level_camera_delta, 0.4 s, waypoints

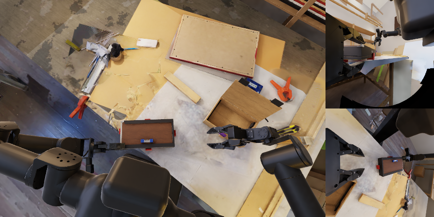R 225 808 106, -62 78 3, 5 0 100, 47. L -180 916 73, 100 1 4, -1 100 -1, 73. Camera 957, 1 96 29, 100 -1 0

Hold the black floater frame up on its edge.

R500500500500500500499 L511499502500500500501
